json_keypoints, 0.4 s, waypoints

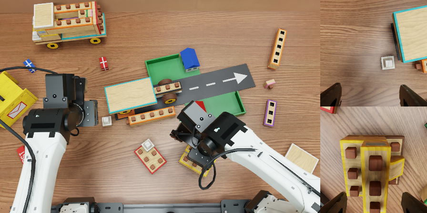R 171 -89 113, 1 2 -100, 85 -53 -1, 57. L 285 251 169, 42 1 -91, 1 -100 0, 60. Camera 31 40 899, 34 -1 -94, -2 -100 0
{"right": {"points": [169.9, -92.4, 232.5, 137.7, -69.1, 112.8, 203.4, -109.8, 112.2]}, "left": {"points": [235.0, 250.6, 278.5, 285.4, 211.1, 169.3, 284.5, 291.5, 169.5]}}

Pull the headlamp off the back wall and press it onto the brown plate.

{"right": {"points": [169.8, -92.0, 195.5, 137.4, -70.1, 75.9, 201.8, -110.3, 75.2]}, "left": {"points": [235.0, 250.6, 278.6, 285.3, 210.7, 169.3, 284.4, 291.9, 169.5]}}
